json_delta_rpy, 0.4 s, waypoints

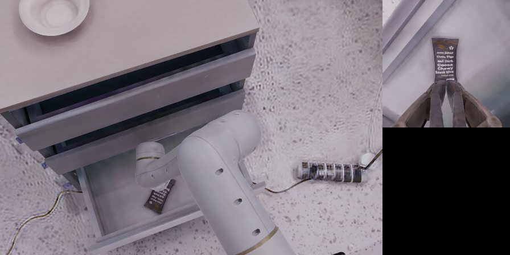R 550 38 258, 1 0 -100, 67 75 0, 0. Camera 172 43 1789, 33 -10 -94, -30 -95 0

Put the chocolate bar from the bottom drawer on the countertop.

{"arm": {"position": {"x": -6.2, "y": 1.2, "z": -47.6}, "rotation": {"roll": -0.2, "pitch": 0.3, "yaw": -1.2}, "grip": 0.42}}
